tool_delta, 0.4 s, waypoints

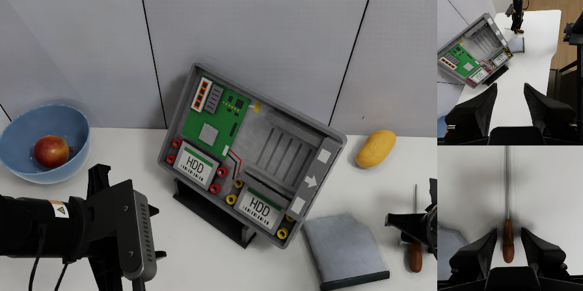R 386 759 329, 3 99 12, 95 1 -32, 46. L -96 474 220, 57 76 31, 23 22 -95, 51. Camera 774, -2 79 61, 100 2 0

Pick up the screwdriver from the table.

R500500500500501500454 L500500500500500500501
